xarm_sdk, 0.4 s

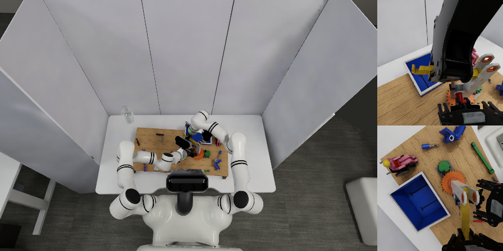R 447 -13 257, 14 18 -97, -83 56 -2, 13. L 386 -37 189, 49 -43 -76, -59 -81 8, 12. Camera -162 13 1510, 48 -2 -87, -1 -100 2
right.set_servo_cartesian([446.5, -12.8, 257.3, -179.1, 13.1, -123.6])
right.set_gripper_position(188)
left.set_servo_cartesian([386.4, -36.9, 189.4, 174.2, -40.1, -32.3])
left.set_gripper_position(169)

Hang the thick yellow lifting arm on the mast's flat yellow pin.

right.set_servo_cartesian([445.5, -11.7, 257.3, -179.4, 13.2, -123.7])
right.set_gripper_position(0)
left.set_servo_cartesian([387.0, -36.5, 190.3, 174.4, -40.2, -32.5])
left.set_gripper_position(379)
